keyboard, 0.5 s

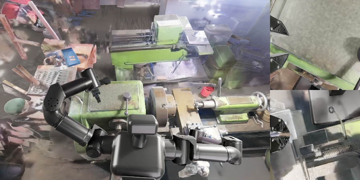R 424 1389 355, -12 99 8, 18 -6 98, 7. L -271 1037 607, 0 100 0, 48 0 -88, 39. Camera 1154, 2 83 56, 100 -2 0

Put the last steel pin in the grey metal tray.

R> d10 f35 s32 k1 q10 j2 x7
